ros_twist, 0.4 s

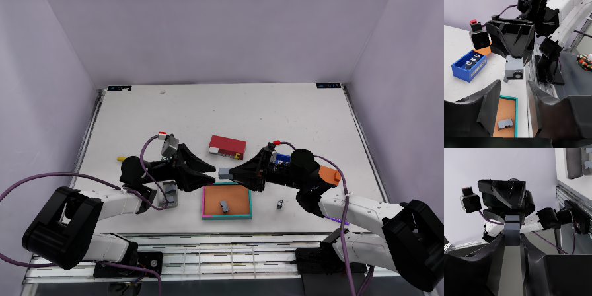R 192 -18 223, 32 94 -9, -27 0 -96, 20. L 192 46 226, 4 -99 16, -97 1 26, 39. Camera -172 7 881, 56 1 -83, -2 -100 -2

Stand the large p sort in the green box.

right_twist: {linear: {x: -0.001, y: 0.000, z: 0.001}, angular: {x: 0.01, y: 0.00, z: 0.01}}
right_gripper: {position: 0.000}
left_twist: {linear: {x: 0.003, y: -0.046, z: -0.001}, angular: {x: 0.00, y: -0.01, z: 0.05}}
left_gripper: {position: 0.040}
